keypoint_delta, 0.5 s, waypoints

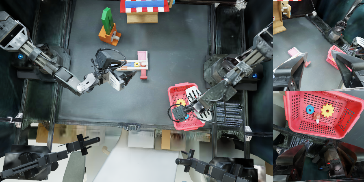R 271 879 95, 15 99 5, -41 1 91, 56. L -30 761 235, 78 38 50, 62 -40 -68, 58. Camera 1048, 0 98 18, 100 0 0

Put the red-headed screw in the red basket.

R499485504499499493497500502 L500500500503498497497502503
